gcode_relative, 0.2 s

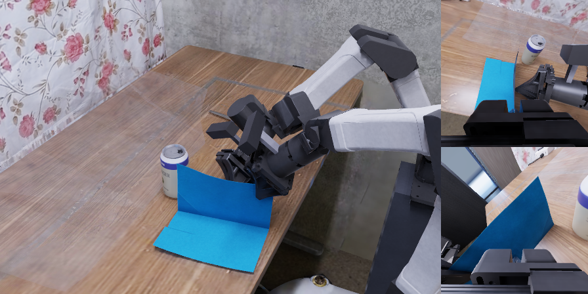R 390 73 45, 20 87 -45, 74 -43 -52, 0. L 327 87 107, 68 1 -73, 16 -98 13, 2. Camera 112 775 732, 33 -75 -57, -91 -41 0

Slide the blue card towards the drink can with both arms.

T1 G91 G1 X-0.1 Y-3.4 Z-2.6
T2 G91 G1 X-0.4 Y0.8 Z-4.0 A0.4 B-0.1 C0.3 S0.0
